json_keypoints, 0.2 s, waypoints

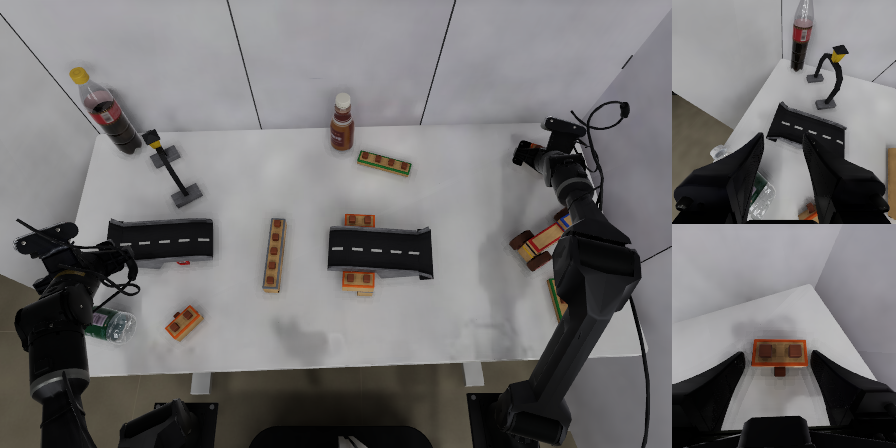R 561 -490 24, 63 -27 -73, -39 -92 2, 85. L 278 422 182, 68 28 -68, 39 -92 1, 47. Camera 2 13 852, 43 -1 -90, -2 -100 0
{"right": {"points": [485.3, -456.8, 111.7, 580.8, -441.5, 23.5, 540.5, -538.0, 25.1]}, "left": {"points": [196.3, 388.6, 264.1, 290.7, 390.9, 182.8, 264.8, 452.8, 182.2]}}

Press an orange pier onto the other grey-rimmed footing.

{"right": {"points": [492.3, -462.8, 111.5, 592.4, -448.2, 28.2, 550.0, -544.8, 27.1]}, "left": {"points": [196.6, 388.5, 264.0, 291.0, 390.6, 182.5, 264.8, 453.1, 182.0]}}
